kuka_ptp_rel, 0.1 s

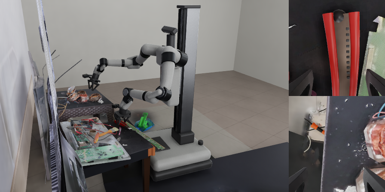R joints -9 56 8 -96 14 62 -48, 525 -480 152, 40 10 -91, 25 -97 0, 59. L joints -23 26 -61 -107 9 70 -20, 397 -11 26, 8 -24 -97, -93 -36 1, 59. Torso joints 320. Base. Camera 832 1616 840, -33 -88 -34, -94 35 0

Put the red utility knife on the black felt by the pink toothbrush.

R: GRIP(60.2)
L: GRIP(57.1)
